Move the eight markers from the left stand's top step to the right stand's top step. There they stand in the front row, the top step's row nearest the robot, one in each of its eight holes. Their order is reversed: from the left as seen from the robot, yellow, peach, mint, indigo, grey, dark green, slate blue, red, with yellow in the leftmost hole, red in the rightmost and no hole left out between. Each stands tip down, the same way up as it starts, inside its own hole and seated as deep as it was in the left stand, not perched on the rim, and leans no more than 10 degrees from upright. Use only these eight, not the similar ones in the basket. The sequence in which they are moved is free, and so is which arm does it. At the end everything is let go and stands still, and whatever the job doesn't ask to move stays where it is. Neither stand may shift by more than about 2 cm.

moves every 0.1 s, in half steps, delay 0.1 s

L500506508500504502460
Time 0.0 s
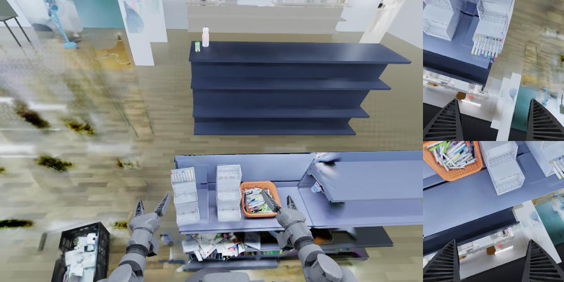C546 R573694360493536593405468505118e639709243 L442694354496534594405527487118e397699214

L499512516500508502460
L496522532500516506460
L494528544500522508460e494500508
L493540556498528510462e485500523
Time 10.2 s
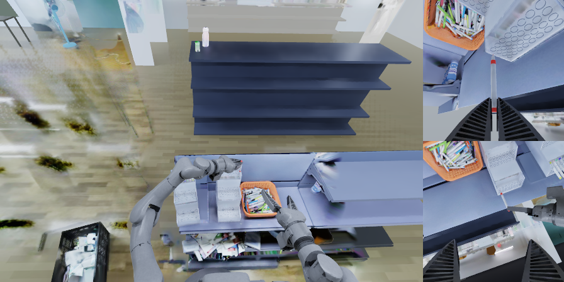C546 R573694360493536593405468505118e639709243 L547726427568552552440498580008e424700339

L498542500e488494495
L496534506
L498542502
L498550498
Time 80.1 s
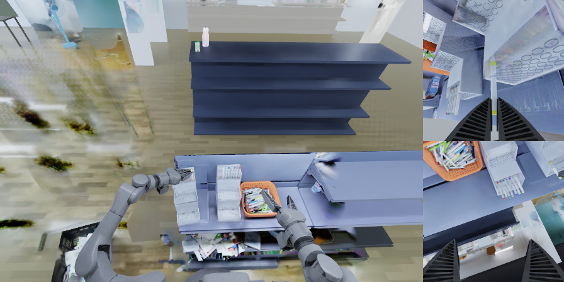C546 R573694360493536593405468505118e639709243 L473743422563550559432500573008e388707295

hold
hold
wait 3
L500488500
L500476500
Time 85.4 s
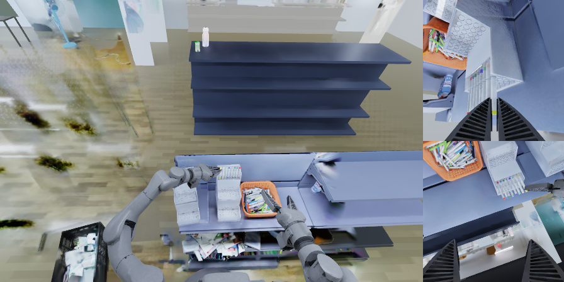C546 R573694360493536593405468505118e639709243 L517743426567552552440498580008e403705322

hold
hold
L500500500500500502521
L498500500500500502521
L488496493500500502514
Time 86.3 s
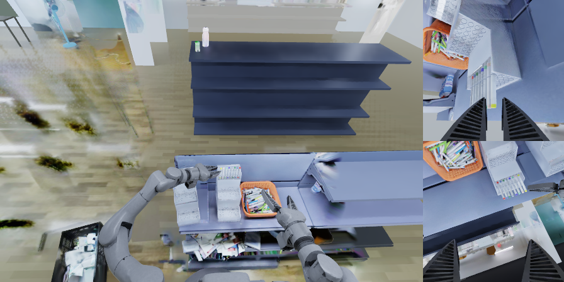C546 R573694360493536593405468505118e639709243 L513739422567552552440497580026e399703318

L427462444498500502523
L432466451498498502514
L440470457
L457482470
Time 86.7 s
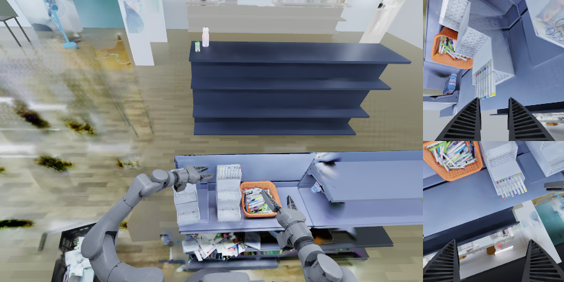C546 R573694360493536593405468505118e639709243 L500730412567552552440497580048e391697306

L473488481
L488494489
L496498494
hold
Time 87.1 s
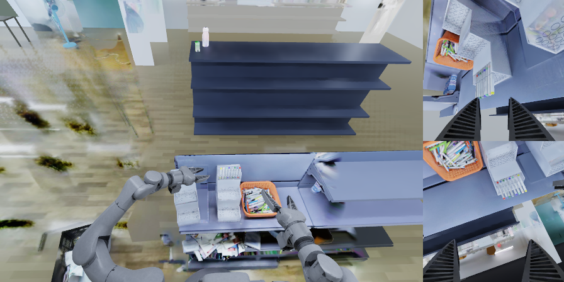C546 R573694360493536593405468505118e639709243 L495728409567553553440497580049e389694300

L502498496
L502498498
L502498498
hold
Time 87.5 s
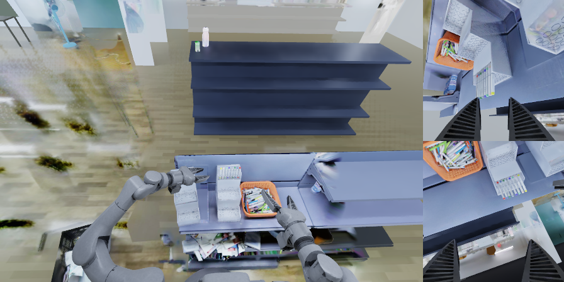C546 R573694360493536593405468505118e639709243 L495728409567553552440497580049e389694300

hold
hold
hold
hold
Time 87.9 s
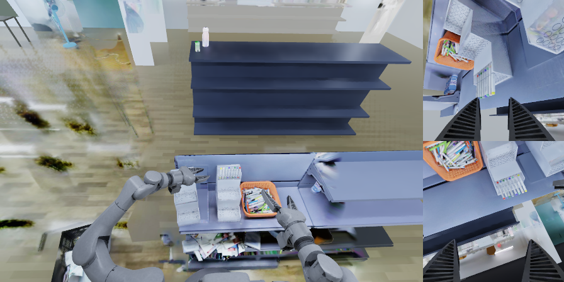C546 R573694360493536593405468505118e639709243 L495728409567553552440497580049e389694300

hold
hold
hold
hold
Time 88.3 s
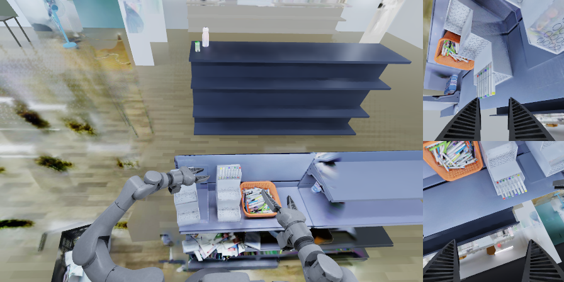C546 R573694360493536593405468505118e639709243 L495728409567553552440497580049e389694300

done
